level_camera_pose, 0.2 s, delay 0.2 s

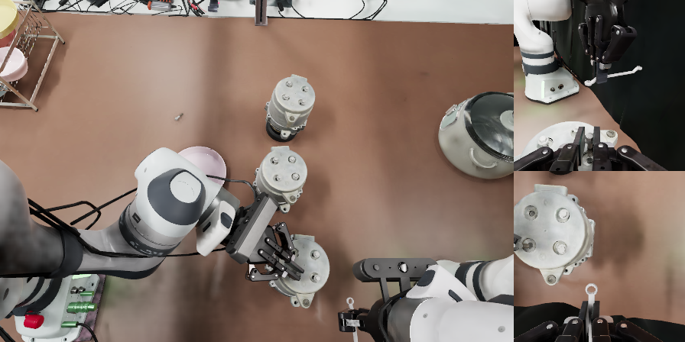R 192 587 -54, -13 99 1, 99 13 0, 7. L 86 600 23, 76 39 -52, -52 -12 -85, 13. Camera 838, 2 93 37, 100 -2 0
R548647236487599501599513500007 L521650256576539448448488415013

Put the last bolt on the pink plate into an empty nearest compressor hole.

R548647237487599501599513500000 L521652256577539449449489415000
